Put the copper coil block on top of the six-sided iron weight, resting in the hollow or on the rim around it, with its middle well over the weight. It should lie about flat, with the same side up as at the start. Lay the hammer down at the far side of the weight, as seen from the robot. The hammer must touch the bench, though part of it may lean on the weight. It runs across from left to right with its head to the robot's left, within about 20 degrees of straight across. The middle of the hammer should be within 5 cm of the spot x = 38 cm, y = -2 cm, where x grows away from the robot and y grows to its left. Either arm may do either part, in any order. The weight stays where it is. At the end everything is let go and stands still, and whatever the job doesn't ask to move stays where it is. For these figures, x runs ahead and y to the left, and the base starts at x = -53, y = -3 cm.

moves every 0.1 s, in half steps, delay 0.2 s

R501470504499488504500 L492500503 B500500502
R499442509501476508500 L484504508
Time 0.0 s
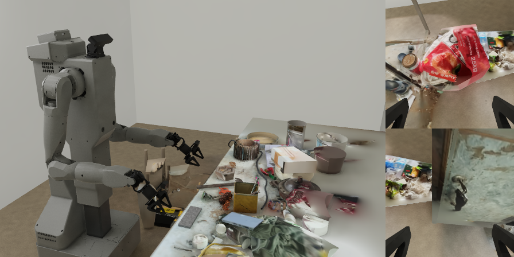C520 R470738623572561469472485405089e328706676 L514738758577561482466515407089e368706801 E500542

R502432499497478505500 L484504508
R501428489496480506500 L478510510
R500430506499474509500 L478506510
R501440510500476506500 L482504508
R501432497497478505500 L482506510
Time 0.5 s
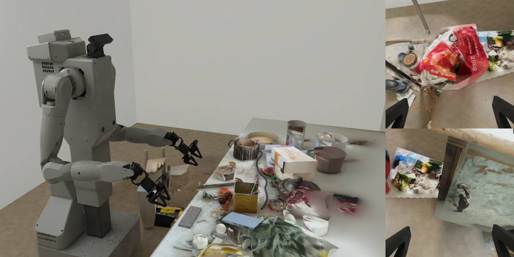C520 R470726625573566482490484402089e326703662 L511737759578560482466515407089e365706802 E500542

R499430504499476509500 L480506511
R500438506499478509500 L484504510
R507432508496478508500 L482506510
R508434518497472509500 L479504511
R503444516499478509500 L482500508
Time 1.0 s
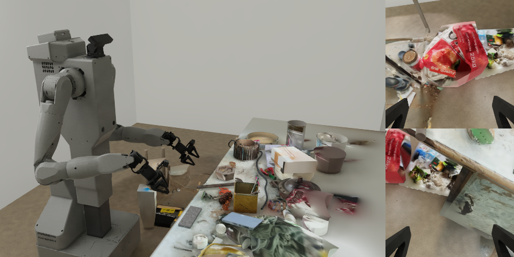C520 R470711628571570496512483402089e327696642 L507737760578560482466515407089e361705803 E500542

R509436514497476509500e521376337 L480504509
R513426527496468512500e542362334 L480502509
R511432528496470512500e542374361 L484500508
R518428536496466512471e558376377 L482504510
R524426540494462513471e573382396 L479504511
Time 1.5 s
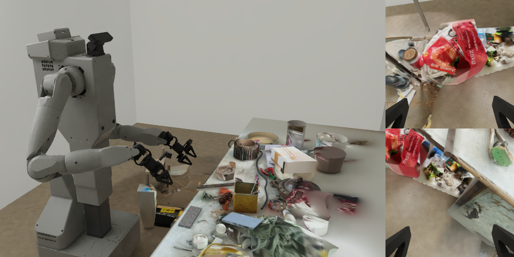C520 R472703635567574509530485406089e330679619 L503737762577561481466515407089e357703805 E500542

R522438535497468511485e564404421 L484500510
R526442552498466513500e575414439 L482502508
R532444563498464513500e587420452 L482502508
R532448559497466511500e583430464 L484500508
R541450571497464511500e594436473 L482504510
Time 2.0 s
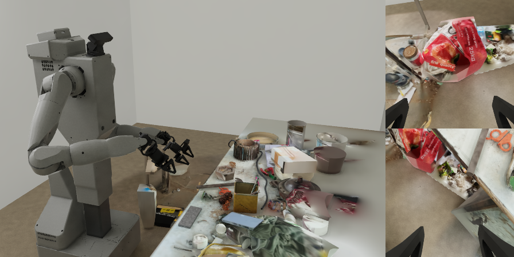C520 R476694643559579520548486414059e340664604 L498737763577561481466515407089e352702806 E500542

R546452580497464511500e602440483 L482502510
R546456582497464509500e606444490 L482502510
R550456593499462511500e614446500 L482504510
R553456602499462511500e621448508 L482504510
R555456602499462509500e621448514 L482502510
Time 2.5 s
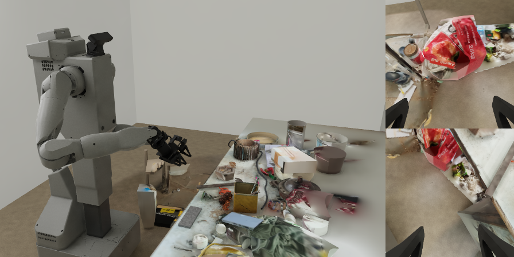C520 R480690654548583530565490424059e354655600 L494738765577561481466515407089e348701808 E500542

R556456604499462509500e623448522 L482502510
R556456604499462509500e623448528 L482500510
R551460597499464509500e616450531 L484502510
R541464573497474505500e587458526 L489502506
R535468560499480503500e569464523 L491502505
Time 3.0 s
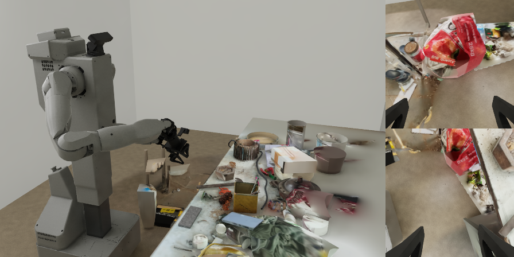C520 R488686671533586539581495441059e372647603 L490738766577561481466515407089e344700809 E500542

R526474546501486502500 L491500505
R518482534501490502500 L492500507
R512490530499490504500 L492502507
R507494527499490504500 L496502506
R509494527501492502500 L495502504
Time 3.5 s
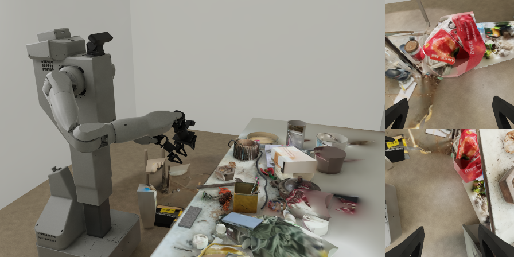C520 R495681682525587542588497453059e386641607 L488738767577561482466515407089e342700810 E500542

R508488523 L497500503
R507490521501494502500e520474504 L495500504
R505494521499494504500e522472503 L495500504
R510486516499494503500 L497502505
R509482514 L499502504
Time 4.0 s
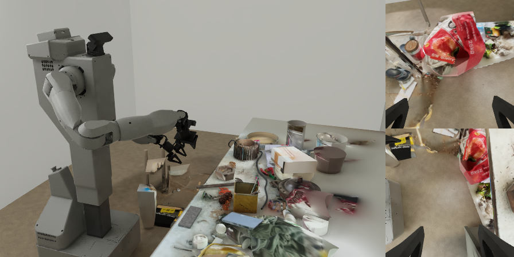C520 R495682686520588544591500458059e390638609 L487738767577561481466515407089e341699810 E500542

R501490510
R498498507
R498500507
R498500507
R498500507
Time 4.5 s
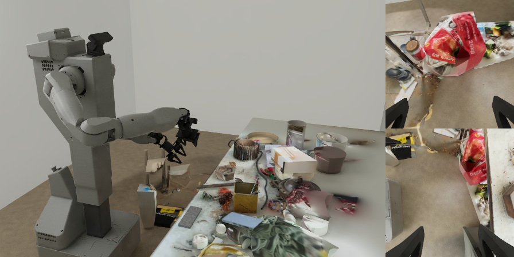C520 R497679687520588544591499459059e393636609 L486737767577561482466516407089e341699810 E500542

R497498505
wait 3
B505500501
B510500500
B514500500
B517500500
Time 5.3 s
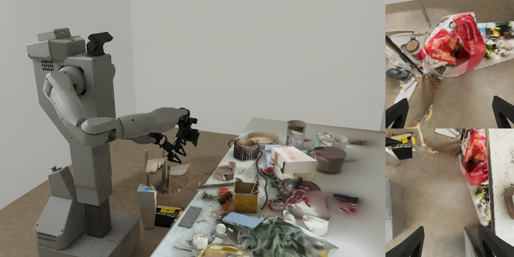C520 R497679688519588544592500460059e394636609 L487737768578560482466516407089e341699810 E500542

B519500500
B519500501
B519500500
B519500500
B519500500
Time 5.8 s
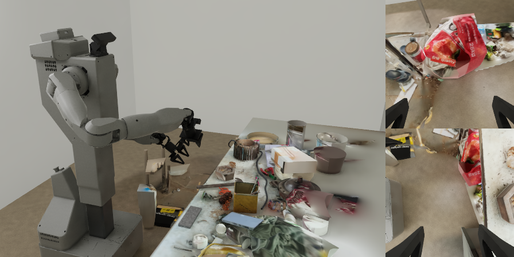C520 R503679686519588544592500460059e399636608 L492738766577561482466516407089e346699809 E500542

B519500500
B519500500
B519500500
B519500500
B519500500
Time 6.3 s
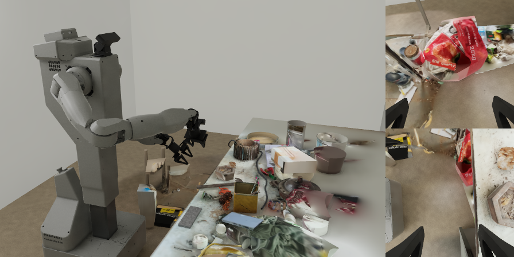C520 R508679684519588544592500460059e404636606 L497738764577561482466516407089e351699807 E500542

B519500500
B519500500
B519500500
B519500500
B519500501
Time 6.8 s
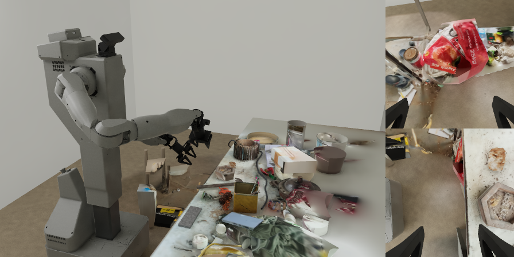C520 R514679682519588544592500460059e410636604 L503738762577561482466516407089e357699805 E500542

B519500500
B519500500
B519500500
B519500500
B519500500
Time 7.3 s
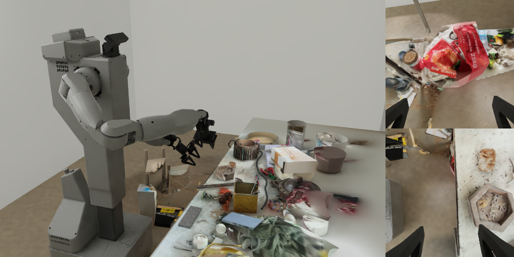C520 R520679680519588544592500460059e416636602 L509738760577561482466516407089e363699803 E500542

B519500500
B519500500
B519500500
B519500500
B519500500
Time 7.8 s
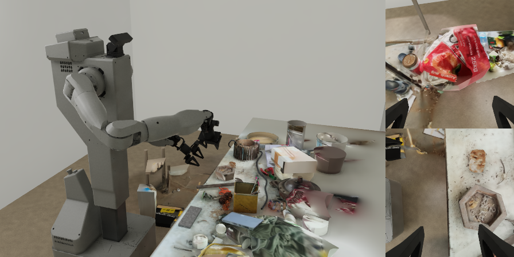C520 R526679678519588544592500460059e422636600 L515738758577561482466516407089e369699801 E500542

B519500500
B519500500
B519500500
B519500500
B519500500
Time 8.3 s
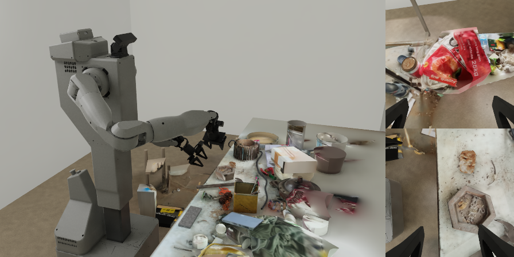C520 R532679676519588544592500460059e428636598 L521738756577561482466516407089e375699799 E500542

B519500500
B519500500
B519500500
B514500500
B509500500
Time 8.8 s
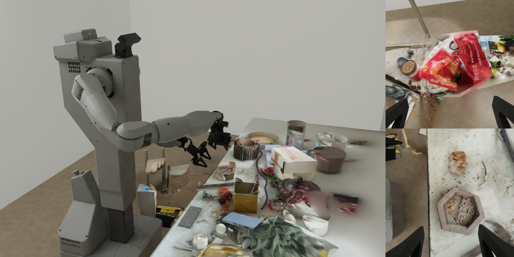C520 R538679674519588544592500460059e433636596 L527738754577561482466516407089e380699797 E500542

hold
hold
hold
hold
R509518520502502499500
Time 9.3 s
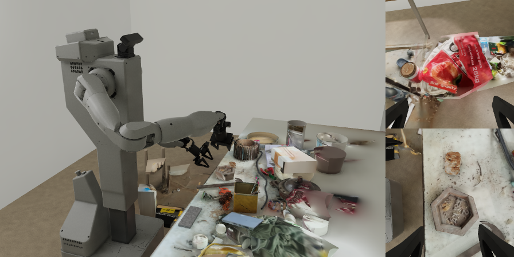C520 R540679674519588544592500460059e437636596 L529738753577561482466516407089e383699796 E500542

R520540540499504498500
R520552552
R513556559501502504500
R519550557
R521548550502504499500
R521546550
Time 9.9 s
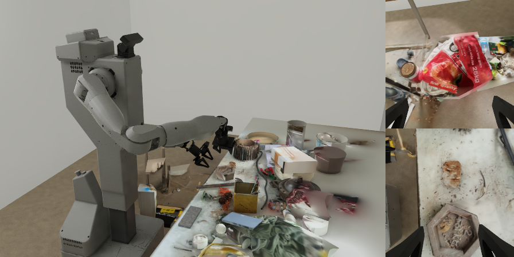C520 R544689683521588543591499458059e441642603 L529738753577561482466516407089e383699796 E500542

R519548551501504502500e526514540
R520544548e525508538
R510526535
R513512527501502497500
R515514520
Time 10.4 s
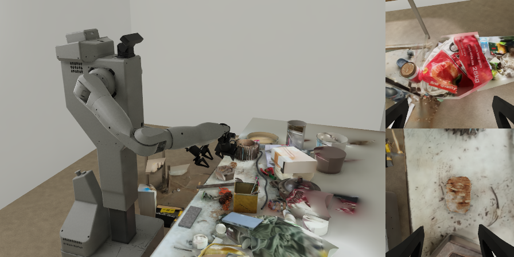C520 R549702694521588543589501455059e446648613 L529738753577561482466516407089e383699796 E500542

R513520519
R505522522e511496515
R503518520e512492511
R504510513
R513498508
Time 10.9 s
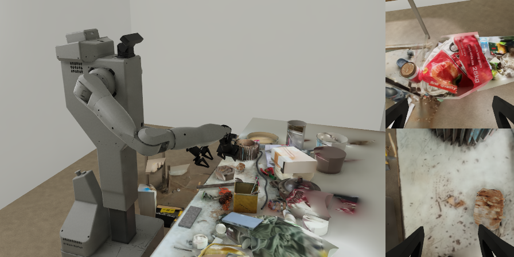C520 R551707699522588542589500454059e449649617 L529738753577561482466516407089e383699796 E500542

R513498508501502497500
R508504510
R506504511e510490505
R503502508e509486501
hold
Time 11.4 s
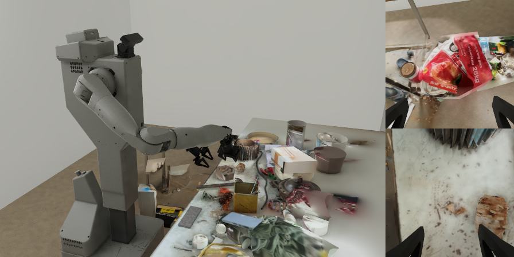C520 R553708701524587542588499453059e450649619 L529738753577561482466516407089e383699796 E500542

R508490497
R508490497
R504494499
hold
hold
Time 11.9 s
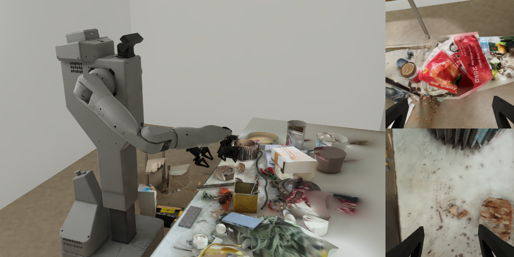C520 R553709702523588542588499453059e451648619 L529738753577561482466516407089e383699796 E500542

hold
R511472496500508500500
R523446492501516502500
R540454489500524500500
R545480489500526500500
R528502497501520502500
R511526501499510504500e510494511
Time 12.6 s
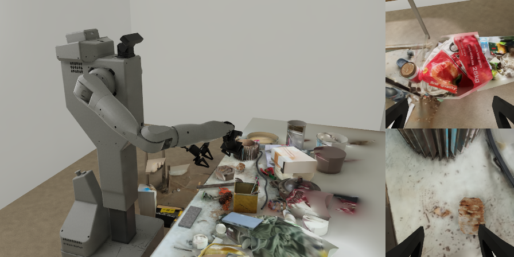C520 R560700699530587539581498442059e452647620 L529738753577561482466516407089e383699796 E500542

R506532500499504504500e510486505
R513520494498504501500
R523496492
R516500497
R508510499501502502500e511482501
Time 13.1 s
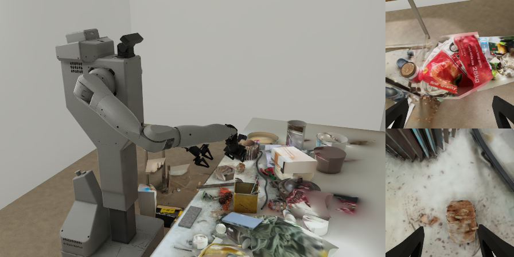C520 R564706698531588536576499435059e454648624 L529738753577561482466516407089e383699796 E500542

R506512500e511480501
R511506496498502501500
R513494496
R506494500
Re503488497
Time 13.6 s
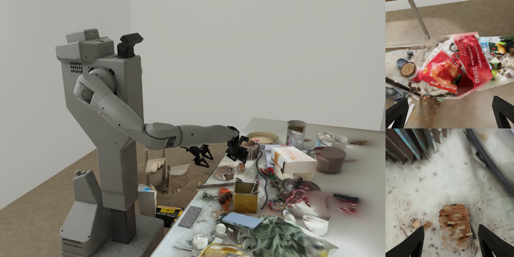C520 R566709698531588536575500434059e456646625 L529738753577561482466516407089e383699796 E500542

Re503490495
R502496499
R501496497
hold
hold
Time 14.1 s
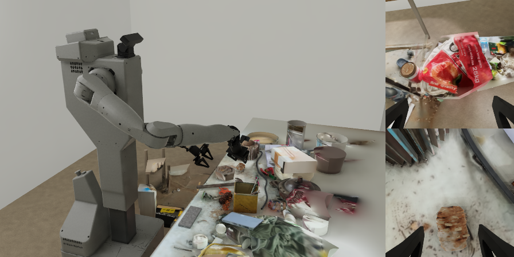C520 R567708698532588536575500434059e457645625 L529738753577561482466516407089e383699796 E500542

hold
hold
hold
hold
hold
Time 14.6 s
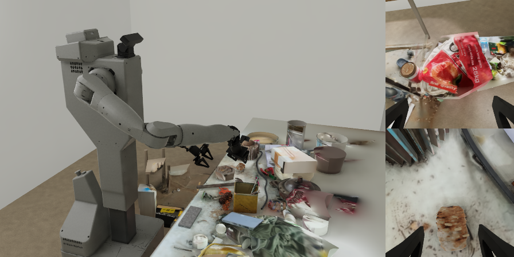C520 R567708698532588536575500434059e457645625 L529738753577561482466516407089e383699796 E500542

R499512498500490500500
R501524497500484500500
R506524492499484498500
R506514498501492497500
R505508503
R501510504e506492504
R500512506e506492504
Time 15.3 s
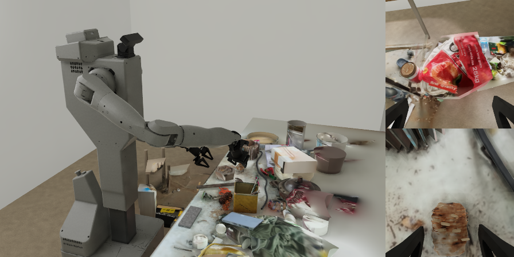C520 R567714696528588539581500441059e458643626 L529738753577561482466516407089e383699796 E500542

R499514503
R506506500
R503504501
R501500504500500500460
R501498504500498500460
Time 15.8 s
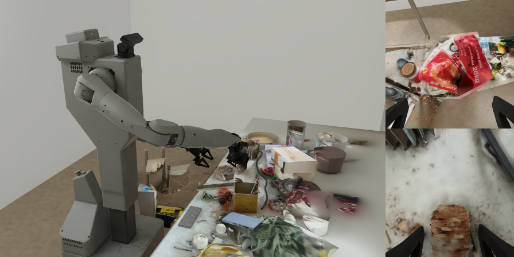C520 R567717697528587539581500441059e458643626 L529738753577561482466516407089e383699796 E500542

R501498504500498500460
R501498502500500500461
R499500503500500500462
R499498503500500500462
hold
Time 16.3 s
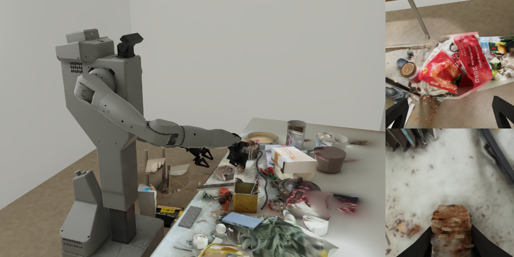C520 R567717697528587540581500442039e458643626 L529738753577561482466516407089e383699796 E500542

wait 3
R499450498500506500490
R499402496500512500490
R484404482501522497490
R480426458501534496490
R451478442501538502490
R426526442500538506490e445504430
R443532462500520506490
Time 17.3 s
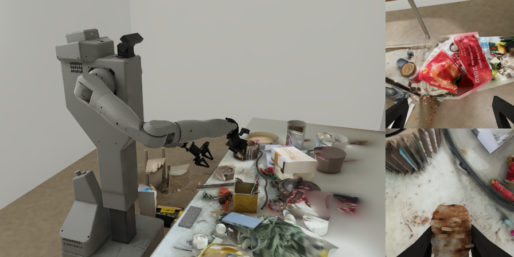C520 R566696694539586533568497427039e454642618 L529738753577561482466516407089e383699796 E500542

R459500459501524502490
R463480453501534497490e456506458
R466486469503522501490e471490463
R464500461501522502490
R463504458500530500490
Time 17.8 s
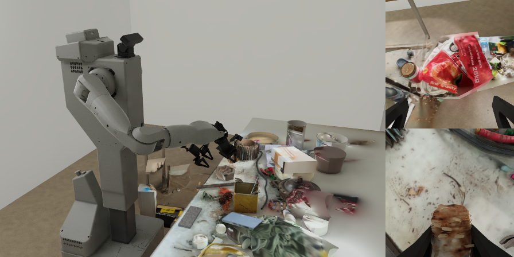C520 R553701684543587522547499412039e443645607 L529738753577561482466516407089e383699796 E500542

R461500473504522499490
R465520476501516502490e482480470
R472522480501514502490e494464470
R487504473500512500490
R509478478500510494490
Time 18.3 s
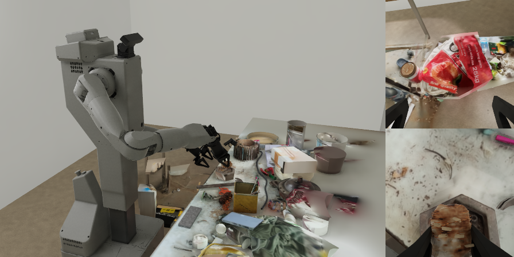C520 R543706678545588514530500405039e436647602 L529738753577561482466516407089e383699796 E500542

R504496488e508466487
R496512499e513460489
R501506497
R515490493
R509500495
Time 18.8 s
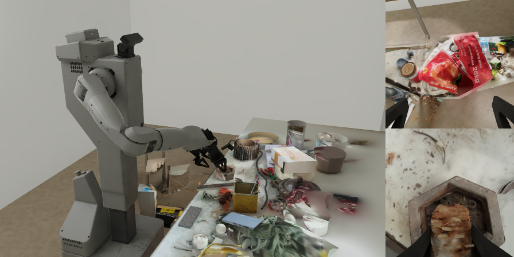C520 R541709675546588511525499403039e436641598 L529738753577561482466516407089e383699796 E500542

R501510497e506486498
R500508500e508484497
hold
R502496499
hold
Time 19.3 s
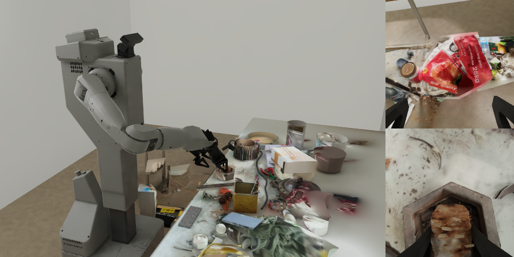C520 R543709674548587511525499403039e437639598 L529738753577561482466516407089e383699796 E500542

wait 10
R502498499500500500514
R500496500500500500512
R501496502500500500511
hold
hold
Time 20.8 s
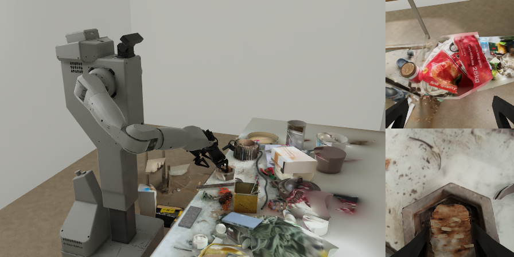C520 R543709674548587511525499403048e438639598 L529738753577561482466516407089e383699796 E500542

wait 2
R500460494
R503424489499502503500
R513426458497508505485
R523448429497512505485
R515480425496512508492e497456480
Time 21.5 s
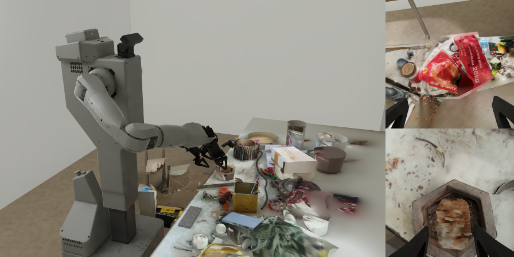C520 R542702674545589512524501403046e438637597 L529738753577561482466516407089e383699796 E500542

R508506423497512509500e496462482
R510508429496510508500
R517498437497510505500
R509500457499506504500
R506510473
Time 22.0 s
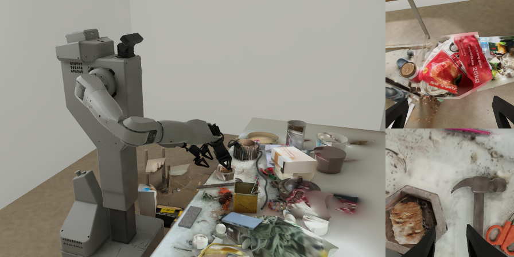C520 R546699658540591506515500401034e437630594 L529738753577561482466516407089e383699796 E500542

R502520480
R502524480
R499524479
R497522484
R498516488
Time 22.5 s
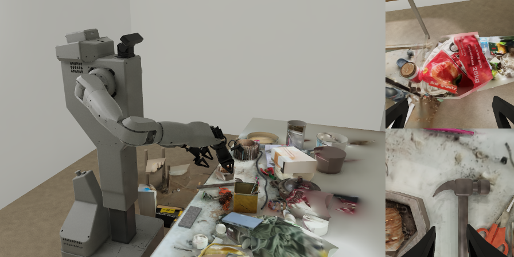C520 R548702653539592506514500401034e437629593 L529738753577561482466516407089e383699796 E500542

R502514487
R501514485
R499516485
R499512490
R499506492
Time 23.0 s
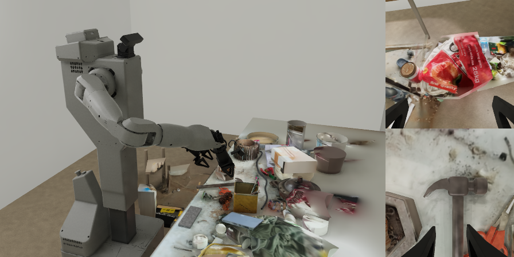C520 R548705651539592505514500401034e436631593 L529738753577561482466516407089e383699796 E500542

R501500496
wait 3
R499516492
R499530490498502501500
R496538487
R495524497
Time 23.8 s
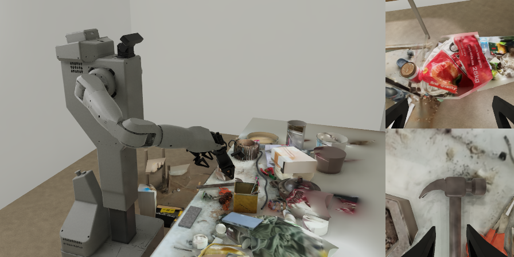C520 R548708649540592505513500401034e436631593 L529738753577561482466516407089e383699796 E500542

R499516504
R502512506
R501514504
R501512504
R499516503
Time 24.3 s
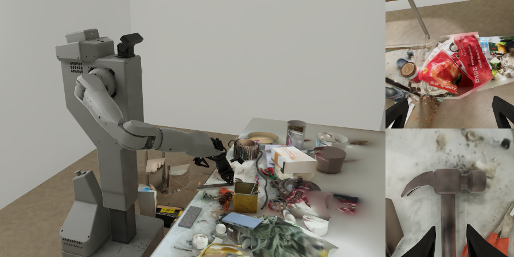C520 R548714647539592504512499401034e436634594 L529738753577561482466516407089e383699796 E500542

R499516504
R499514504e496516506
R499508504500500500466e495514504
R496506506500500500466
R496504501498498501482
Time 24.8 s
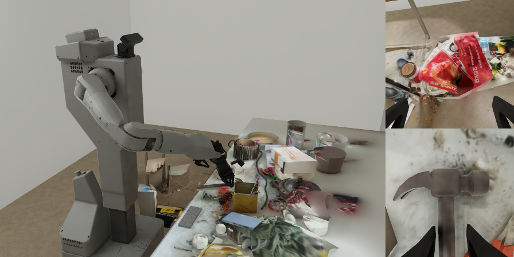C520 R548717647540592504512499401026e436636595 L529738753577561482466516407089e383699796 E500542

R497502499498500501484
R497500499498500501484
R498500501498500501484
hold
hold
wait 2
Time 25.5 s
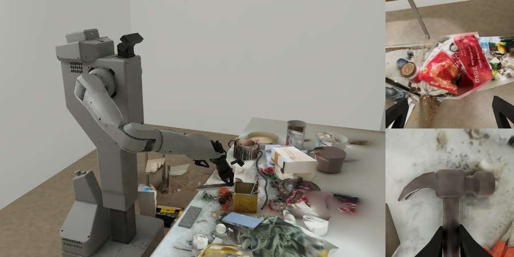C520 R548717648540592504512500401018e436636595 L529738753577561482466516407089e383699796 E500542

R503454491500496500490
R510408480
R521392487500486500490
R551380496503482491490
R561404518503472489490
R549438534504464492490
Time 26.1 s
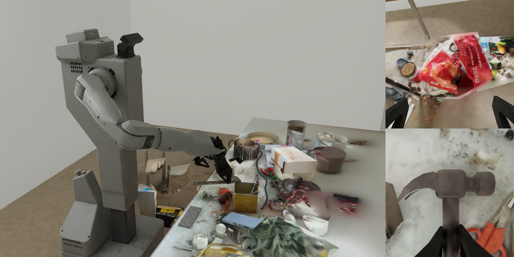C520 R546710646534594506520499402018e436632593 L529738753577561482466516407089e383699796 E500542

R539468548503460495490
R537476553503460497490
R549466551502462493490
R558454552503462491490
R556456553504460492490e543484540
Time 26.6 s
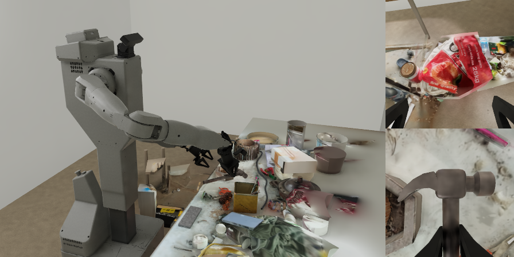C520 R552707654530594518551501414018e444624597 L529738753577561482466516407089e383699796 E500542

R551460557504460492490e540498544
R547472558504462494490
R535482556504460499490
R540474556503460497490e541500552
R551458557504460492490e535512556
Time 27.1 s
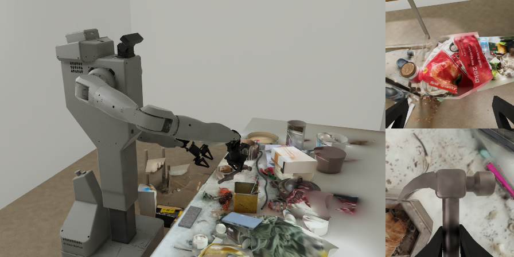C520 R559707665522593529578501437018e454621607 L529738753577561482466516407089e383699796 E500542

R545468552506462494490
R525490544504460499490
R520512534504476499490
R523514526503494497490e506548536
R519514519e494558527
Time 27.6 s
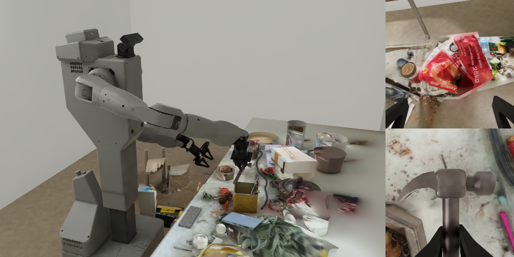C520 R565708674512593535594500467018e462624620 L529738753577561482466516407089e383699796 E500542

R507522515
R499526509505498503490
R503508509
R513488513e496524514
R510490511e494528515
